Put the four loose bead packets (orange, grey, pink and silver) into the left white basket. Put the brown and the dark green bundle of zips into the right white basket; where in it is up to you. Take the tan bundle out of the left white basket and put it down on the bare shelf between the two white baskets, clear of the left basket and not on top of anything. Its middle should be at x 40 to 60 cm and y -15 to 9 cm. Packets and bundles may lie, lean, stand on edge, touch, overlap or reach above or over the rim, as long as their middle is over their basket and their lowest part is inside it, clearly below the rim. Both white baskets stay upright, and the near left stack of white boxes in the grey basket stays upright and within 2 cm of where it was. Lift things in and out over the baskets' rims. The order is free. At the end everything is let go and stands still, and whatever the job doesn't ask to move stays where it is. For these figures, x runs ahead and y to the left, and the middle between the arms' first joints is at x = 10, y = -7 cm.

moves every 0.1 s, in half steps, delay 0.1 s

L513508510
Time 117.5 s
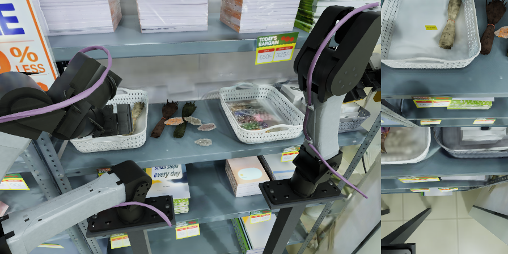C536 R616577383493588547599501514093 L448575357488555582599499515093

L527516522496500499500
L547528537494502499495
L562534548492502499495
L560530545492502497500
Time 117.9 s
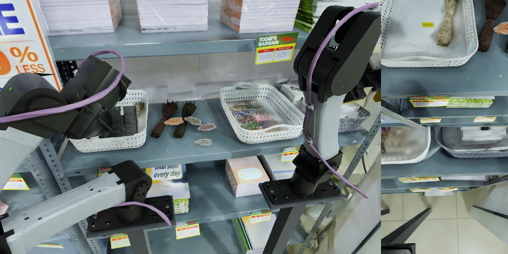C536 R616577383493588547599501514093 L452579359487558581599502514090

L564528548495502493494
L567528551495504493494
L569534551493502493500
L573536552493502493500
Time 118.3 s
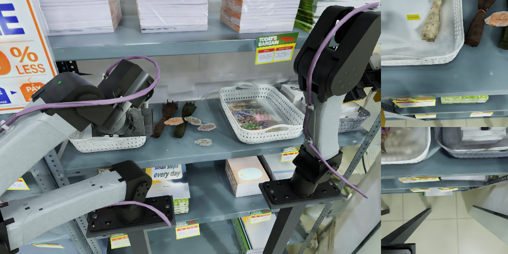C536 R616577383493588547599501514093 L460585366487563577599504513083

L575536552493502491500
L573536552496502489500
L573536550496502487500
L575538550496502487500
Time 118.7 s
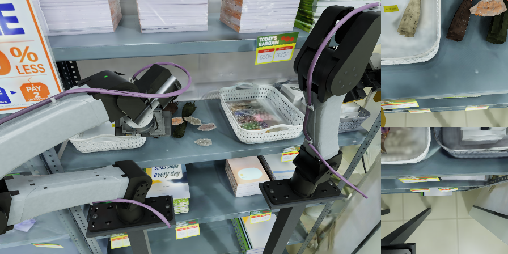C536 R616577383493588547599501514093 L470592373487569572599507511083

L573536550496500489500
L576540548496502489500
L578540548496502487500
L574540546498502488500
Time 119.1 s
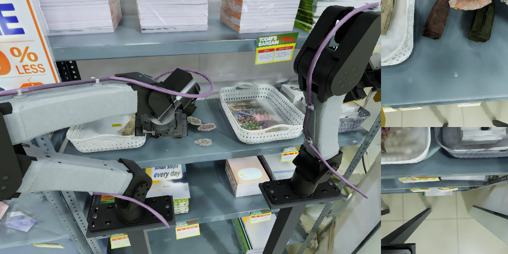C536 R616577383493588547599501514093 L480600380488573567599507510083

L574540546498502488500
L576540544498502488500
L574538544498502488500
L578536546498502488500
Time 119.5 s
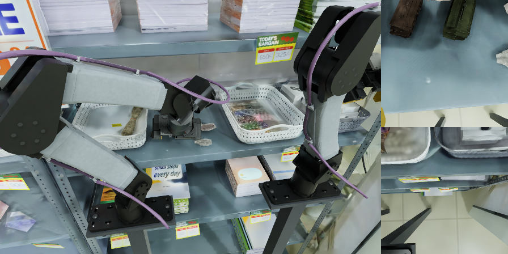C536 R616577383493588547599501514093 L489607385489577563599508508083

L580528548500502486500
L581520551502502484500
L565502540504502484500
L557500535504500484500
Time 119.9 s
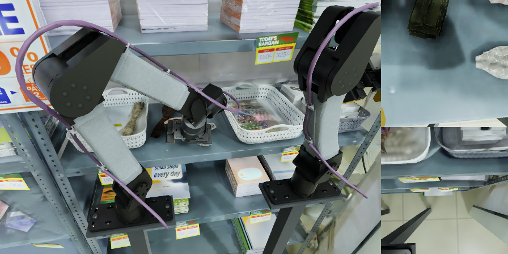C536 R616577383493588547599501514093 L497617390489580559599509507083

L552500530504500486500
L550506530503500490500
L545506525501502492500
L539500522503502492500
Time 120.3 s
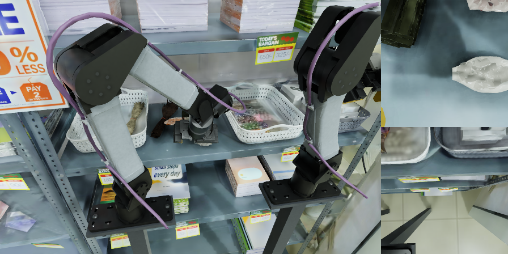C536 R616577383493588547599501514093 L503620394492581558600506506083

L535498520503500492500
L532498519503500492500
L532498517501500492500
L530498517501500494500
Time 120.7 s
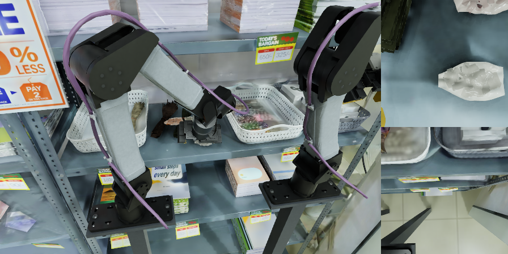C536 R616577383493588547599501514093 L506622396493581558600505505083

L530498517501500494500
L526496514503500494500
L521496511
L517492509
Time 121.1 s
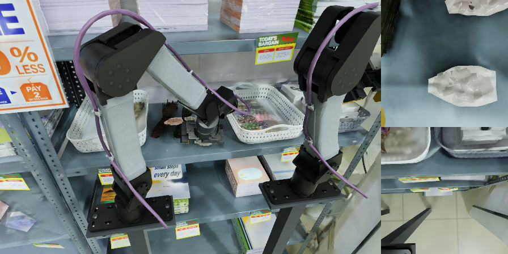C536 R616577383493588547599501514093 L508623398494582558600504505083

L517492509
L515494506
L515494506
L513494506
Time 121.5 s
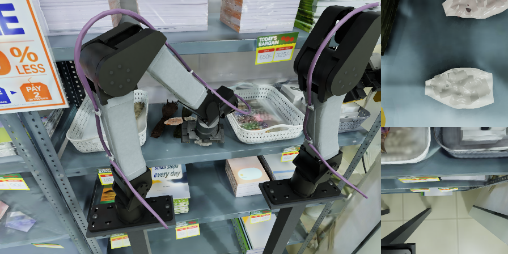C536 R616577383493588547599501514093 L509623398495581558600503505083

L508494503
L504496503
hold
hold
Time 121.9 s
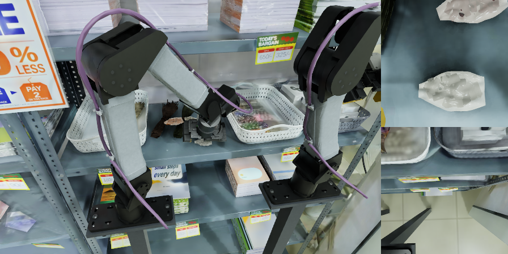C536 R616577383493588547599501514093 L510622399496581559600502505083

L502510512
L504520527
L503530533
L501530535
L498526528
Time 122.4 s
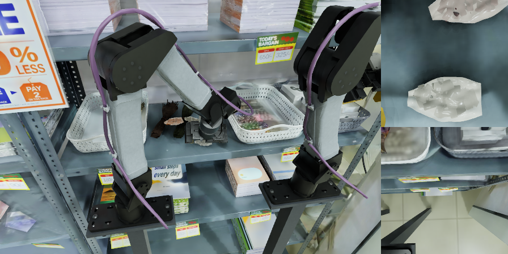C536 R616577383493588547599501514093 L512626401495582558600502506083

L499522520
L498514512
L495514509
L489518504
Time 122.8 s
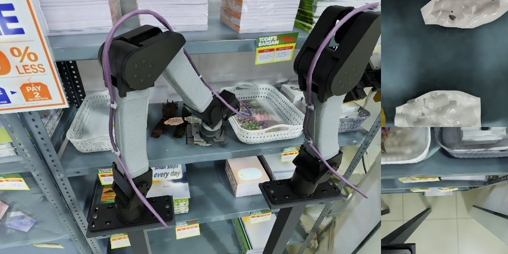C536 R616577383493588547599501514093 L513629403497581559600500506083

L486520502
L484520500
L482518497497502506495
L481518495495502505495
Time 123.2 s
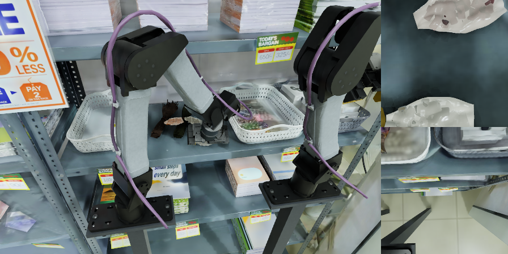C536 R616577383493588547599501514093 L514629404498580560600499505082

L479516495495502507495
L479516495495500507495
L479516495497500508495
L477516494497500508495
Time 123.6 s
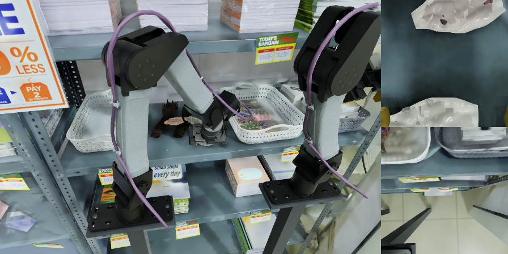C536 R616577383493588547599501514093 L514630405498580560600499505075

L479514495497500506495
L483510495497500506495
L492506497497500504495
L495504495498500502495
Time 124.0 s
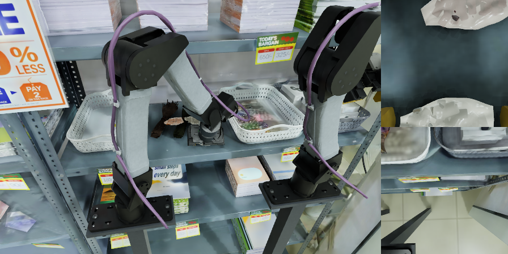C536 R616577383493588547599501514093 L512631404497581559600500505069

L495504495498500502495
L495504495498500502495
L495504495498500502495
L495504495498500502495
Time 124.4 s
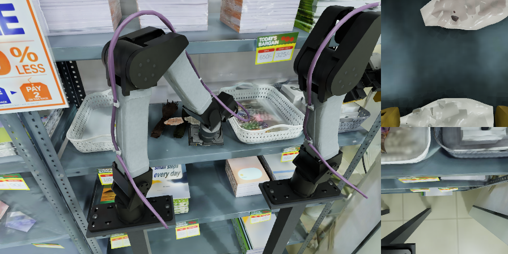C536 R616577383493588547599501514093 L512631404497581559600501505061

L495504495498500502495
L495504495498500502495
L495504495498500502495
L495504495498500502495
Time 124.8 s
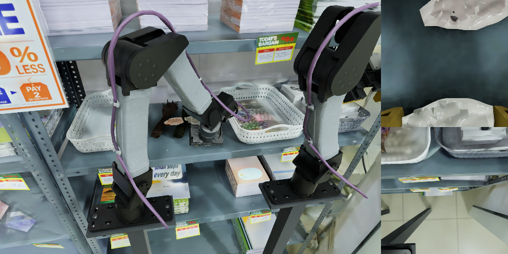C536 R616577383493588547599501514093 L513631405497581559600500505056

L495504495498500502495
L495494495498500502508
L495486495
L496484497
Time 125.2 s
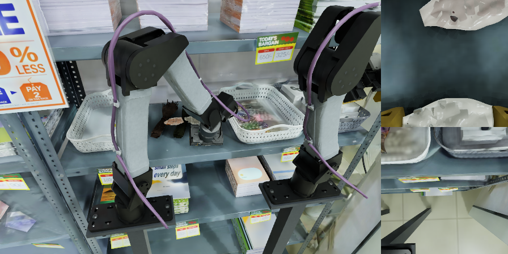C536 R616577383493588547599501514093 L513631405497581559600500505055

L496484497
L498484498
L498486498
L498486498
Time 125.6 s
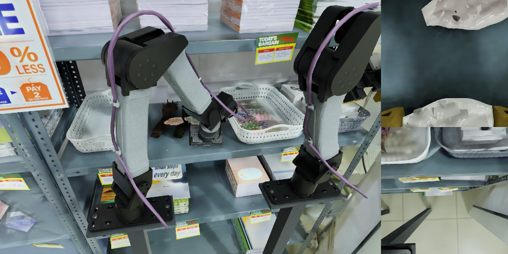C536 R616577383493588547599501514093 L512631404497581559600501505055

L498486498
L500486500
L506486503
L509486505
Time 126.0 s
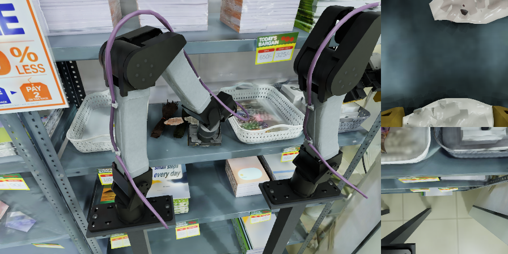C536 R616577383493588547599501514093 L511631403495582557600503505055

L511488510505500497500
L513488510505500495500
L513488510505500495500
L513488510505500495500
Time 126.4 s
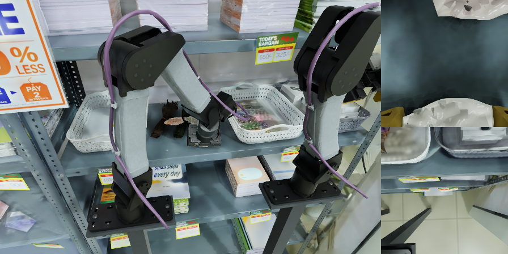C536 R616577383493588547599501514093 L510630403494582556600503505055

L513488510505500497500
L511490510505500497500
L507494507
L504498503
L504498503
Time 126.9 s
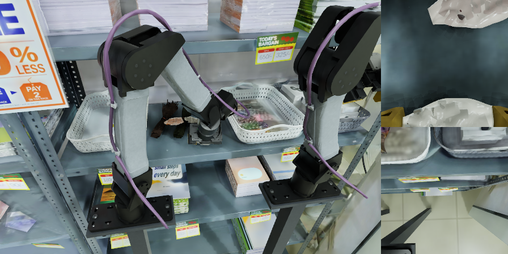C536 R616577383493588547599501514093 L511629404495582557600502505055

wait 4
L502478502502500498505
L502458502
L479428505508496501500
L453414505509492505500
L421432502510488512500
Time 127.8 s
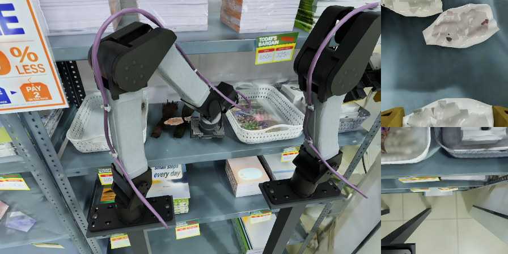C536 R616577383493588547599501514093 L513623405499580561600498505055

L398454505512486516500
L390474504511484520500
L412502491503490521500
L416506491505490519500
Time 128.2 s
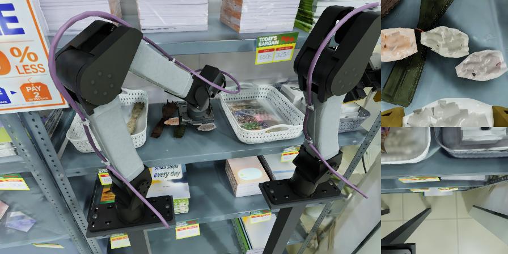C536 R616577383493588547599501514093 L502608409495572570599495512055

L413502497507490517500
L399494501514486516500
L424494505512488512500
L430492508513490510500
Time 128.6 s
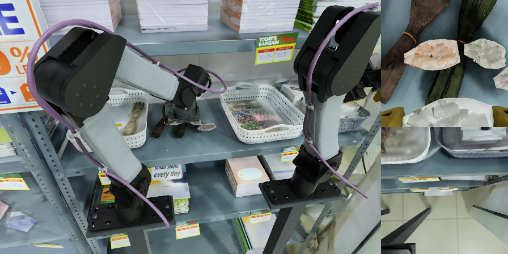C536 R616577383493588547599501514093 L490606409488568573598499518055

L424494509513490510500
L406492508513486510500
L433496504509492509500
L441498505507494507500
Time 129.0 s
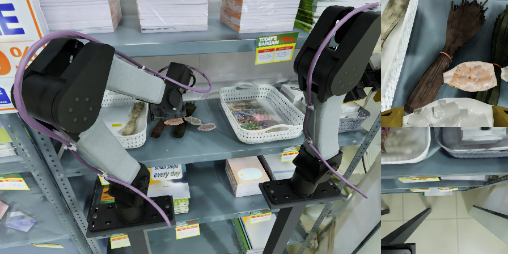C536 R616577383493588547599501514093 L477603411480562576597500526055

L437504505505494505500
L415506503505492505500
L441506501504496503500
L449510504502500502500
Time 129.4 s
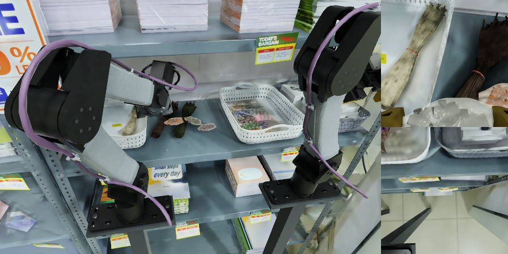C536 R616577383493588547599501514093 L465600412472557577594501534055

L445516506500500500500
L424522507500496498500
L447522504
L457526506496504497500
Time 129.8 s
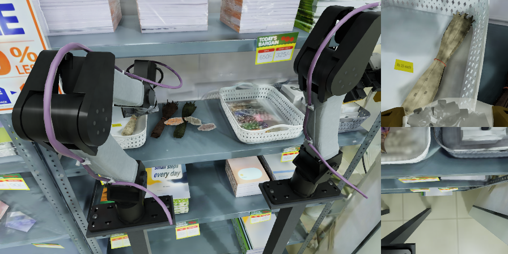C536 R616577383493588547599501514093 L453600413467556576592501540055

L452532509494504497500
L432542508491500495500
L452540507490502497500
L458538510491506495500
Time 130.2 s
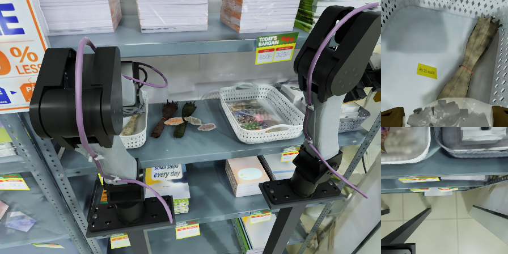C536 R616577383493588547599501514093 L442603413463558572589501545055

L454534513493506493500
L433538514491502493500
L453524517495502495500
L458520524497506495500
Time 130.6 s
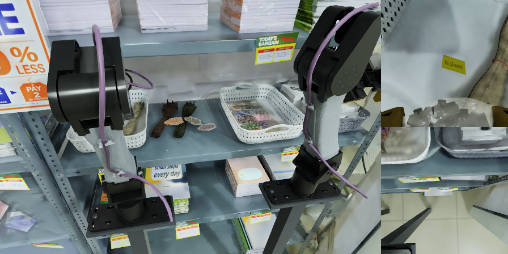C536 R616577383493588547599501514093 L433609412462564567588502548055

L454528525497506493500
L438538521493504493500
L453532517495504493500
L473532518499506496500
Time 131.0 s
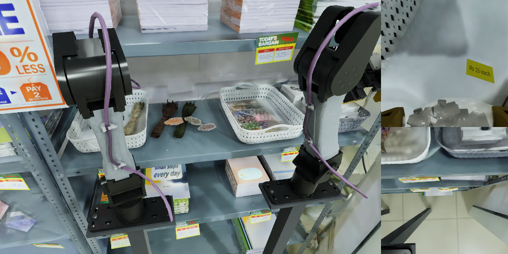C536 R616577383493588547599501514093 L422614412462569562586502551055

L483532522501508496500
L481538519501506496500
L480536515501506496500
L483526516503506496500
